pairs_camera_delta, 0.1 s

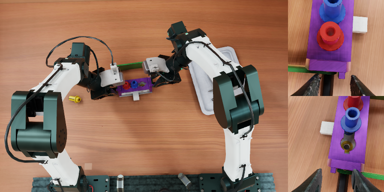R 41 -54 892, -57 47 67, -27 -88 39, 32. L -115 -24 907, 54 23 81, 17 91 -37, 32. Camera 892, -2 -33 -95

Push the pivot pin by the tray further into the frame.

R: position x=+11 y=-17 z=-13 rotation rx=+3.4 ry=-0.4 rz=+0.7 grip=+1 | L: position x=-21 y=-14 z=-29 rotation rx=+1.2 ry=-2.6 rz=-3.1 grip=+17
